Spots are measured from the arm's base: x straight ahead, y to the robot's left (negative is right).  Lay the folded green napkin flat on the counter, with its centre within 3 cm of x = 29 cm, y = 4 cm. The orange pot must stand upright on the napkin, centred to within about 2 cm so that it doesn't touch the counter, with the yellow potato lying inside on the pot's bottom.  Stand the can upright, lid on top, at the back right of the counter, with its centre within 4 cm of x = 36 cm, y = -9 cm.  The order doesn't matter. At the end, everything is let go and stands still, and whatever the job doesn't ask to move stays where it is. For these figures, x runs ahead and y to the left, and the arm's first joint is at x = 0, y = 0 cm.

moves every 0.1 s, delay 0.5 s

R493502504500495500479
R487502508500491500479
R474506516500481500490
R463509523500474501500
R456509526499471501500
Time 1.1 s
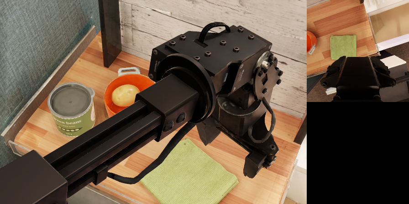C554 R521612314511599501431507572050

R455510526499470501500
R455512526499469501500
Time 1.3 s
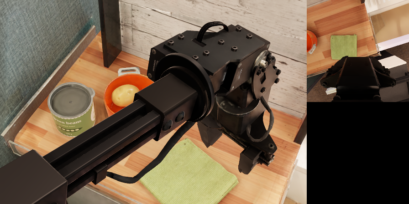C554 R519613315511599501429507570035

R455513526499470501500
R454514526498470501500
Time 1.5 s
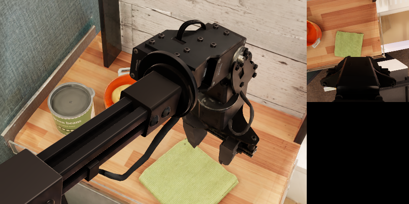C554 R513615318510599502419507558030

R454514526498470501500
R455515526498470501500
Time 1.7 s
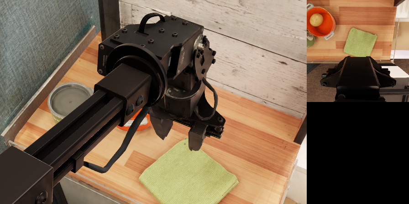C554 R504616322509600504409507541030

R456514527498470500500
R458514526498472500500
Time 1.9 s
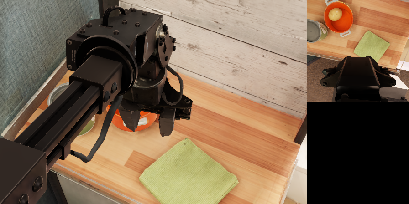C554 R495619326508600505402507520030

R459514525499474500500
R469513520500480500500
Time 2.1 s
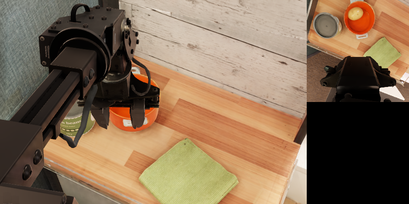C554 R486622329506600503400506499030

R477512514500485500500
R488509509500493500500
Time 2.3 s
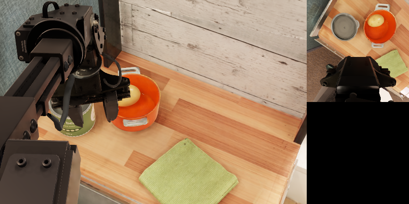C554 R478626332504600502403505477030

R495506506
R498502503
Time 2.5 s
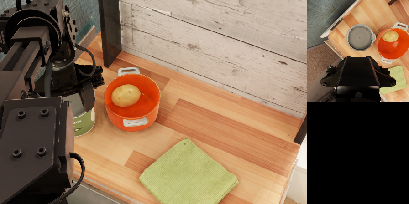C554 R470629336504600502409504459030

R499499503
R499499503
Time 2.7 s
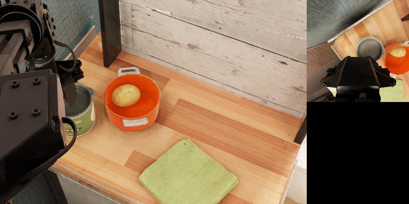C554 R465632339504600502415504447030

R499498503
R499499503
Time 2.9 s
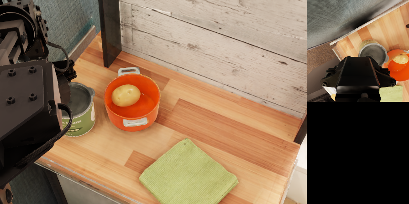C554 R463634340504600501417504444030

R499498503
R499499502
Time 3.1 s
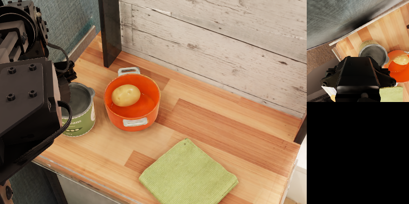C554 R463634340504600501418504444030

hold
hold
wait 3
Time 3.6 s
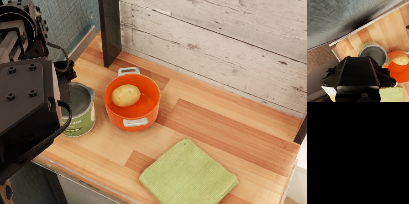C554 R463634340504600502418504444030

R502506499500500499500
R504512498500501498500
R504514497
R503513497
R502511496
R503507497
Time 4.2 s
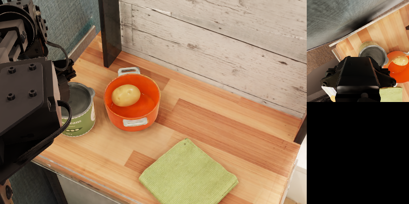C554 R463634341504600502418504444030

R502503498499500498470
R502502497499500498470
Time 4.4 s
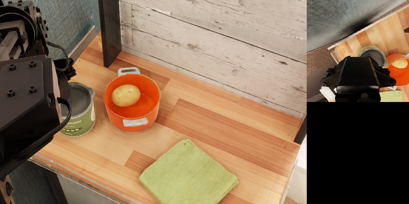C554 R462635342503600505418505444030

R501503497499501499484
R502502497499499499494
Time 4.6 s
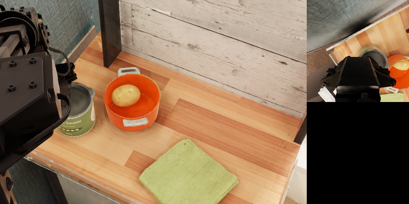C554 R462637342503600505418505444030

R501502497499499500494
R501502498499500500494
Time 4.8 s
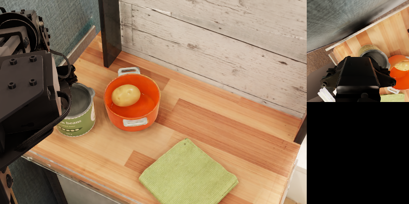C554 R463638342504600505418506443023

R501493498
R501483498
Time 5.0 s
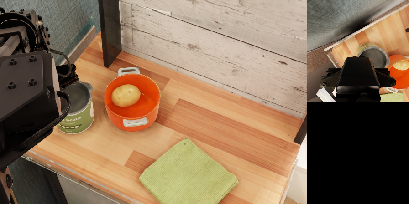C554 R463638342505600505418507444006

R501478498
R500474501
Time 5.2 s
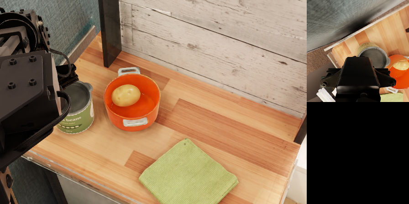C554 R463638342505600505418507444006

R500483501
R500490503
R500494502
R500494502
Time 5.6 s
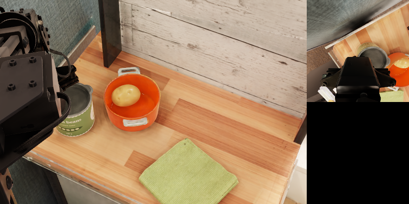C554 R463637341505600502418506444006

R500494502
R500494502
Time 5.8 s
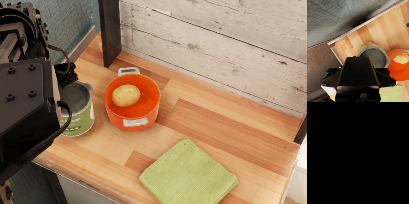C554 R463634340506600501417505444006

R500496501
R500497500
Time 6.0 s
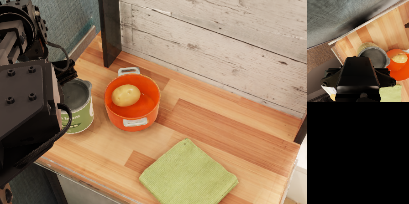C554 R463633340505600502417505444006

hold
hold
hold
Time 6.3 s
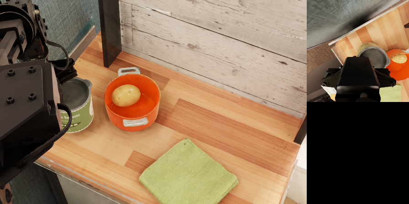C554 R463633340505600502417506444006

hold
R500490500
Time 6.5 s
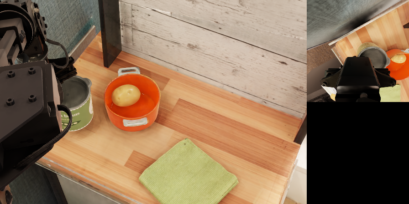C554 R463632340505600502417506444006

R500481500
R510470500
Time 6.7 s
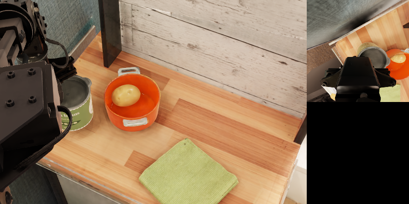C554 R463632340505600502417506444006

R522464498
R539477495
R553492493
R558504491500503500494
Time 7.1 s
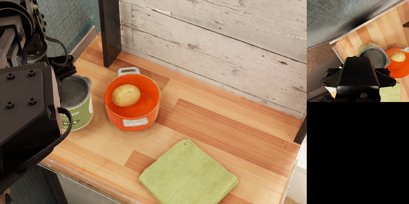C554 R463630340506600501417505444006

R558509490499503500494
R558514489499503500494
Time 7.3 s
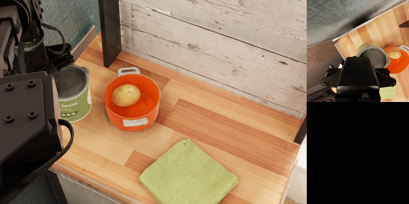C554 R465624340506600501419505442006

R557517491501504500494
R556520490500504500494
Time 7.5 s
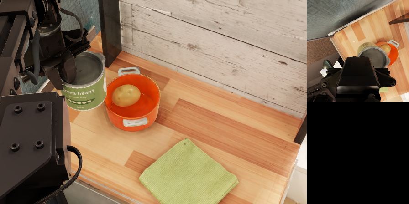C554 R473618340505600504420507441006

R556522490
R555523490
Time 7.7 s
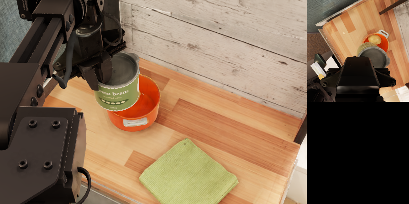C554 R484618338505600503420506441006

R555524491
R550523493
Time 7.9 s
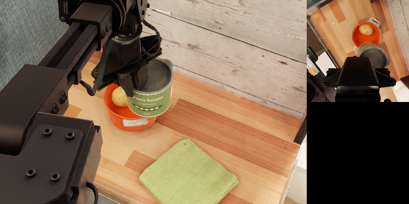C554 R495620337506600504420507441006

R545523493
R529522496
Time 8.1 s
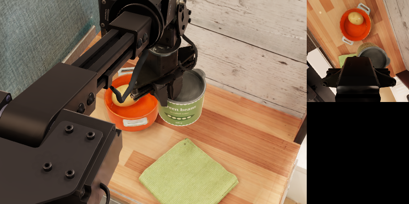C554 R506623335506600503419507441006

R517521498
R507516500
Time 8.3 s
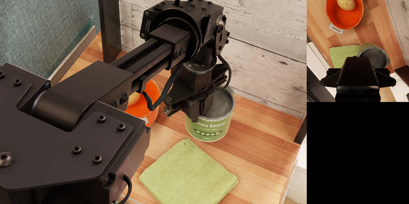C554 R516628333505600501419505441006

R503512500
R503508500501500500520
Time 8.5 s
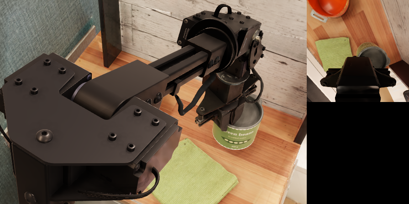C554 R525632332505600501419505442006

R502507500501500500520
R501506499501501501513
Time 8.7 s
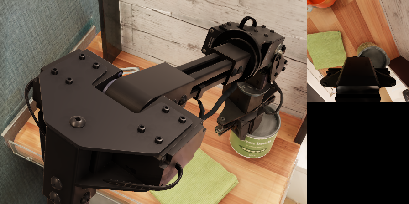C554 R530636331505600501418505443006

R502505499
R502505499
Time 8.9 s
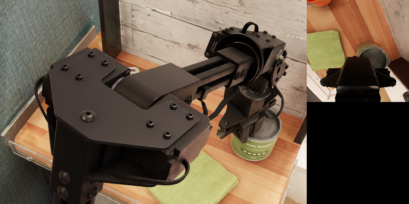C554 R531637331505600501418505443006

R501505499
R501504500
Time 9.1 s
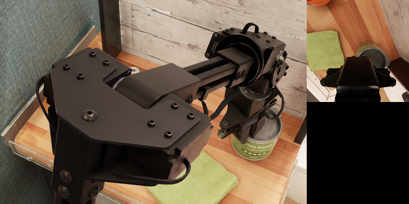C554 R531638331506600502418506442016

R501503500
R501503499
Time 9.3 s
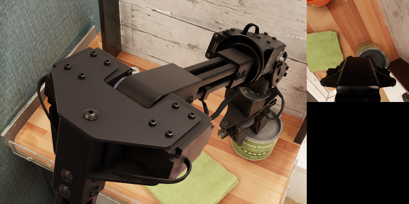C554 R532638332505600503418506443024

R501502500
hold
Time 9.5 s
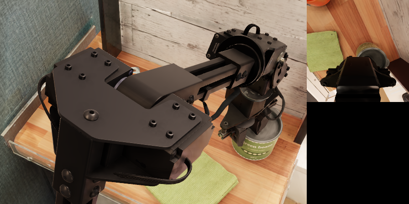C554 R532638332505600503418506443024

hold
R500502499
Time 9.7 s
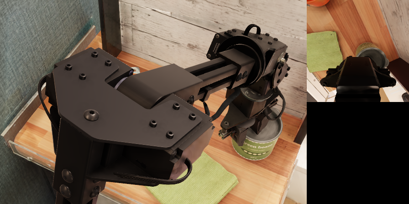C554 R532638332506600503418506443024

hold
R500491501499500500506
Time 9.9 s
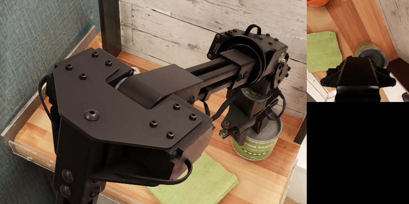C554 R532638332506600504418507443024

R502480503500500500506
R483478514499506501500
R463475526499512501500
R448480534499513502500
R441485538500512502500
R445494534499512502500
